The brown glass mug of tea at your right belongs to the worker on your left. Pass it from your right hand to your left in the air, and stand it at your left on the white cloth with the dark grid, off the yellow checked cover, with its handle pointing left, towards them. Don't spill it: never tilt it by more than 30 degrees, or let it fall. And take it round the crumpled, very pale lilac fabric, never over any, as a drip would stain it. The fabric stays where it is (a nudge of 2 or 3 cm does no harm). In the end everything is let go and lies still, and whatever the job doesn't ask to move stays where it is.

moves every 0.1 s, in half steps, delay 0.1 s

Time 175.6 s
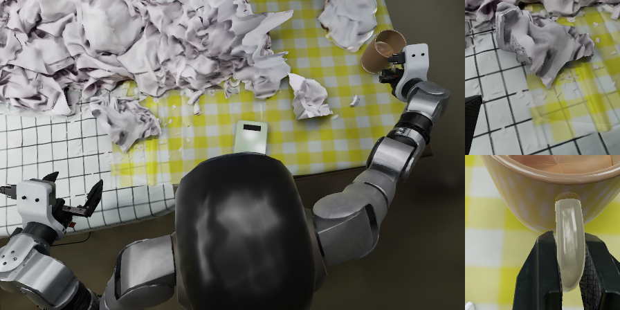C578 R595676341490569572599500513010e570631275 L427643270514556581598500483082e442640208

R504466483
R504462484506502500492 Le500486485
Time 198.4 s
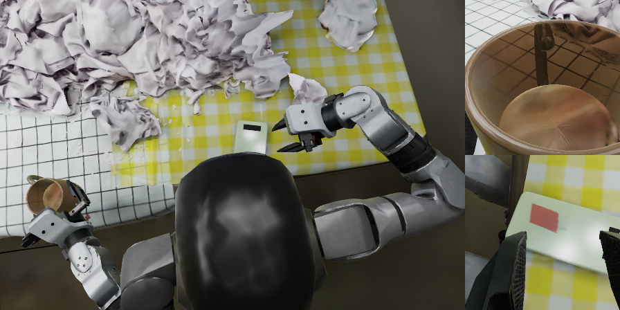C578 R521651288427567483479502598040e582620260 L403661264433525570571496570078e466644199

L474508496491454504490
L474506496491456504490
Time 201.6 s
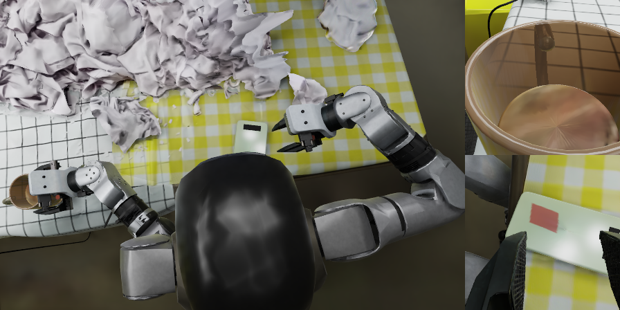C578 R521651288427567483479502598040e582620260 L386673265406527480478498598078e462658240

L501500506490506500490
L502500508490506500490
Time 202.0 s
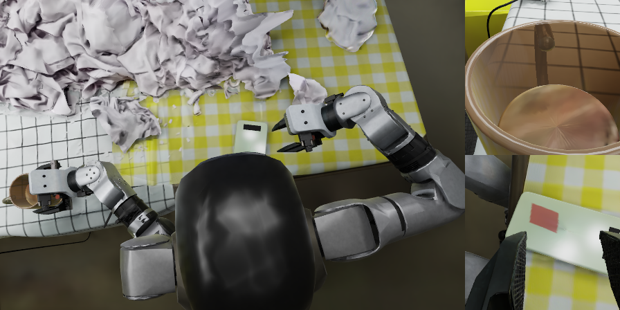C578 R521651288427567483479502598040e582620260 L386673265406526480480500598078e462658240

hold
hold
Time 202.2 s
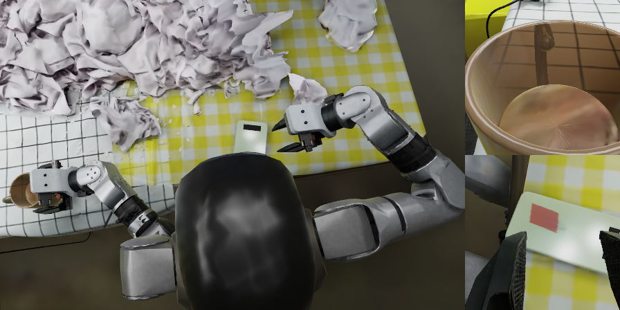C578 R521651288427567483479502598040e582620260 L386673265405526481480501598078e462658240

hold
L500500500500500500514
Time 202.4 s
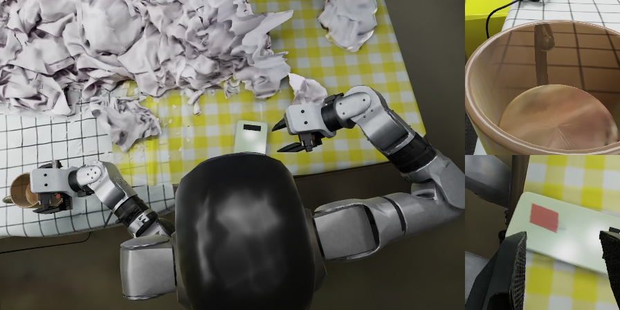C578 R521651288427567483479502598040e582620260 L386673265405526481481502598078e462658240

L500500500500500500505
hold
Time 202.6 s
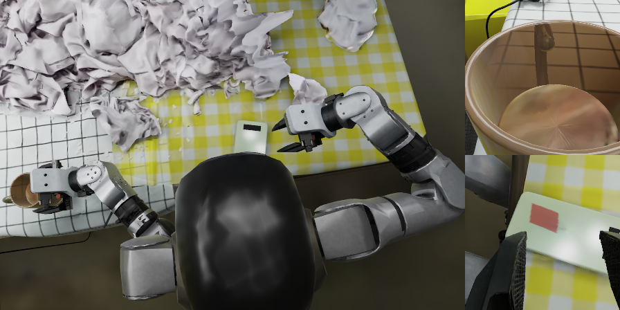C578 R521651288427567483479502598040e582620260 L386673265405526481481502598079e462658240

hold
hold
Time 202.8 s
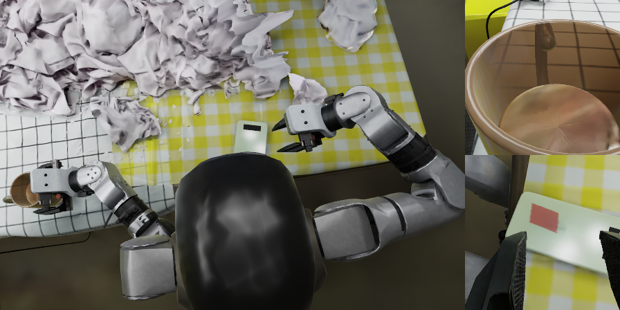C578 R521651288427567483479502598040e582620260 L386673265405526481481502598081e462658240

hold
L500486502
L502474501
L502472501
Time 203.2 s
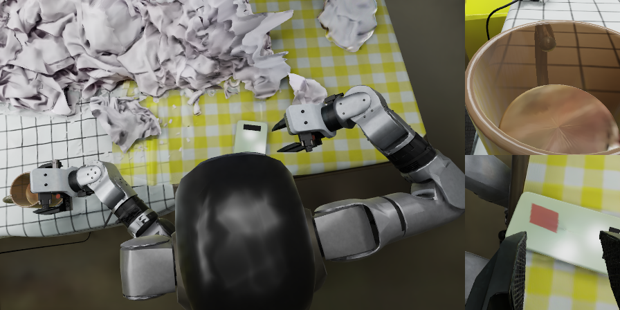C578 R521651288427567483479502598040e582620260 L386672265405526481481502598081e462658240

L502472501
L504470501
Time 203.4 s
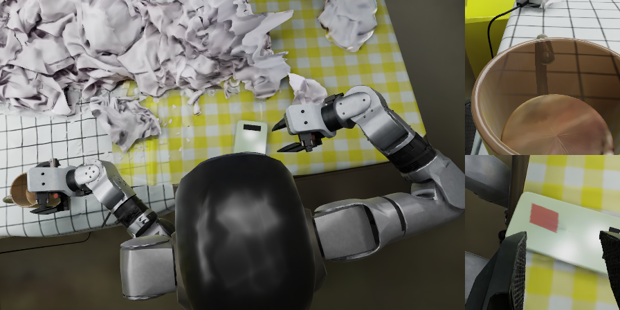C578 R521651288427567483479502598040e582620260 L386670265405526481481502598081e462658240

L507466502
L509464502
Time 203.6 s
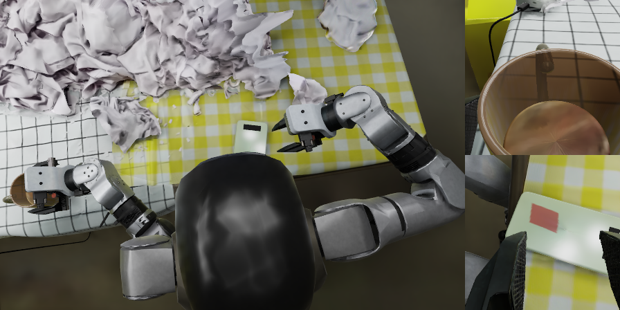C578 R521651288427567483479502598040e582620260 L386667265405525481481502598081e461658240

L509464502
L507466504
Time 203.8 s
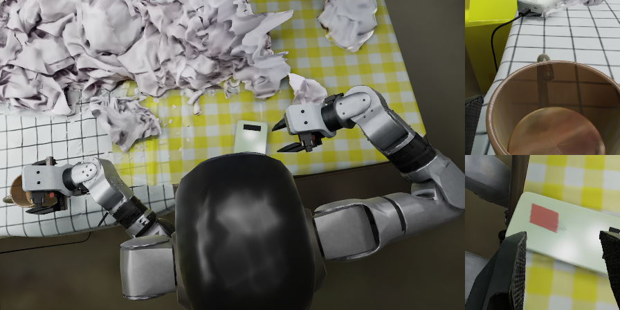C578 R521651288427567483479502598040e582620260 L387664265405525481481502598081e461658240

L512468505
L518470508
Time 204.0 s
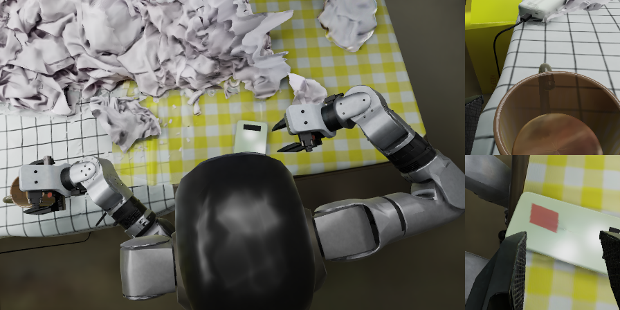C578 R521651288427567483479502598040e582620260 L388662265405525480480503598081e461658240

L523470509
L525472508
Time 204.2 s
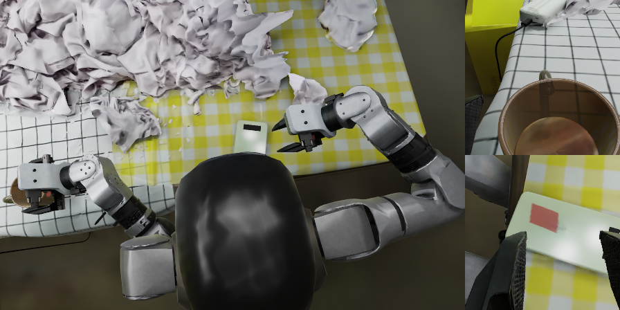C578 R521651288427567483479502598040e582620260 L389659265405525480480503598081e461658240

L523472509
L521478509
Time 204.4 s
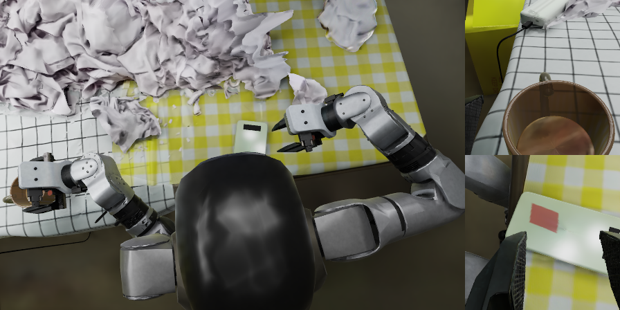C578 R521651288427567483479502598040e582620260 L391656266405525480480503598081e462658241

L513488509
L508496506
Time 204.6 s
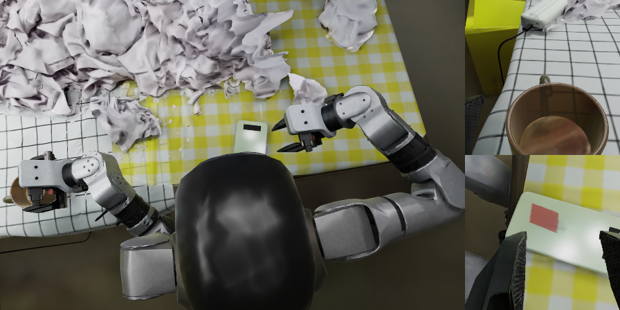C578 R521651288427567483479502598040e582620260 L392655266405525480480502598081e462658242

L503498503
L503498503
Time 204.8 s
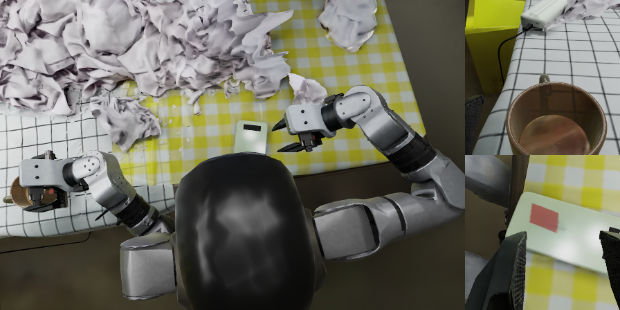C578 R521651288427567483479502598040e582620260 L393654266405525480480503598081e462658242

L503500505
L503500505
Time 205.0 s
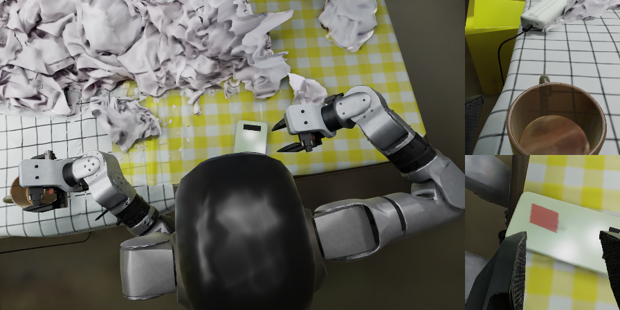C578 R521651288427567483479502598040e582620260 L393654266405525480480503598081e462658242

L501500504
hold
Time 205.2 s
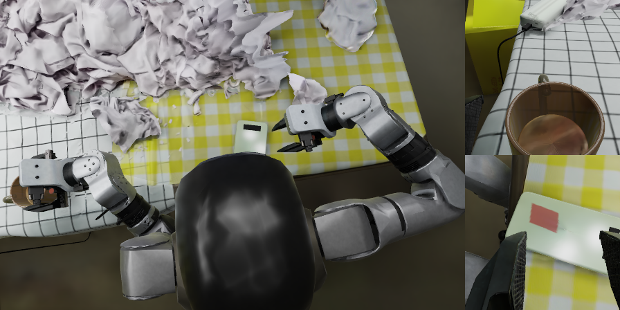C578 R521651288427567483479502598040e582620260 L393654267405525481480502598081e462658242

hold
hold
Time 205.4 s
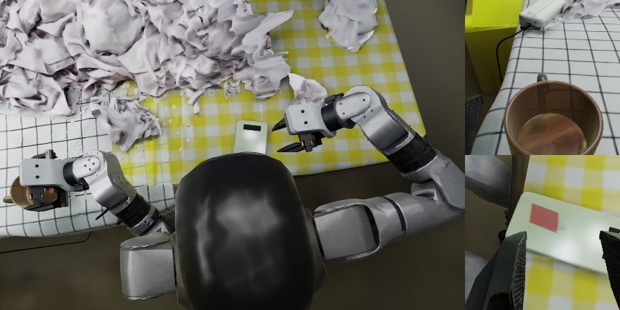C578 R521651288427567483479502598040e582620260 L393654267405525481481502598081e462658242

hold
hold
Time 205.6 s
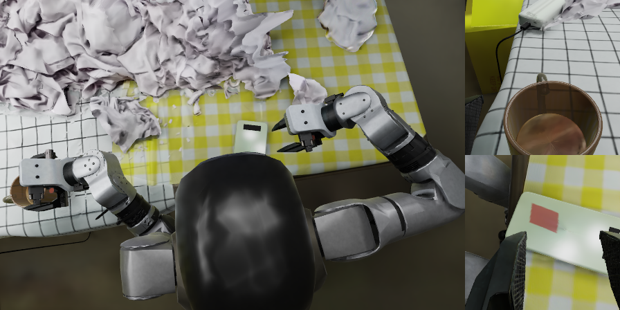C578 R521651288427567483479502598040e582620260 L393654267405526481481502598081e462658242

hold
hold
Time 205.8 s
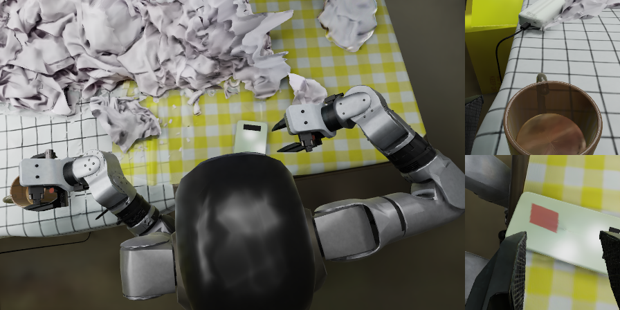C578 R521651288427567483479502598040e582620260 L393654267405526481481502598081e462658242

hold
hold
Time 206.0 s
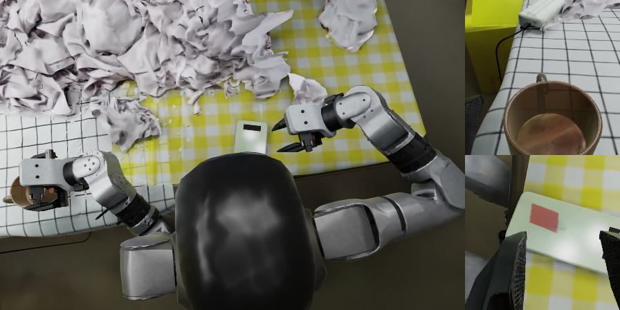C578 R521651288427567483479502598040e582620260 L393654267405526481481502598081e462658242

hold
hold
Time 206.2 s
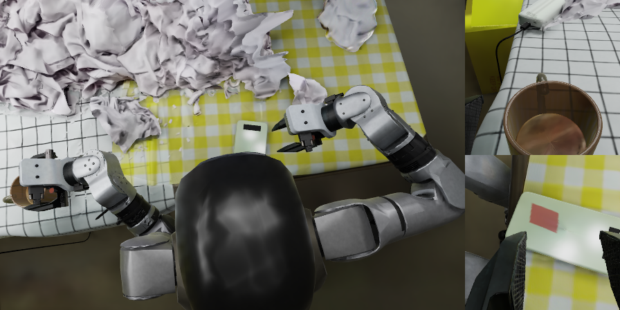C578 R521651288427567483479502598040e582620260 L393654267405526481481502598081e462658242

hold
hold
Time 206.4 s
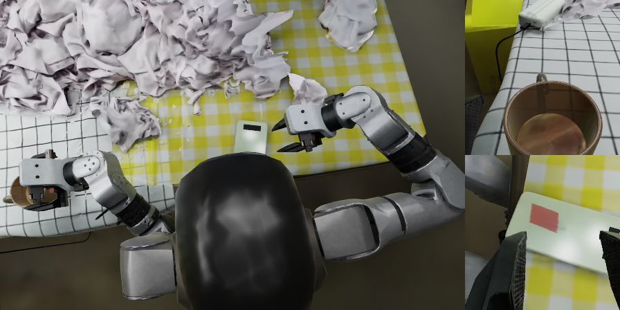C578 R521651288427567483479502598040e582620260 L393654267405526481481502598081e462658242

hold
hold
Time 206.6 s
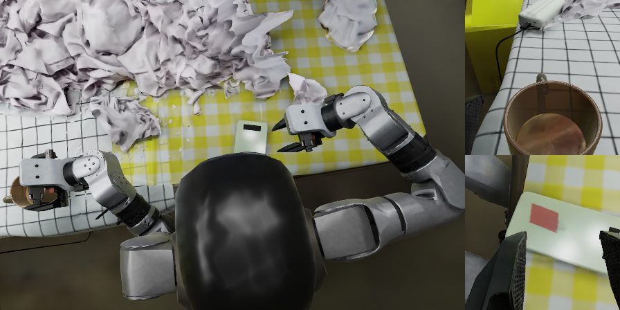C578 R521651288427567483479502598040e582620260 L393654267405526481481502598081e462658242

done
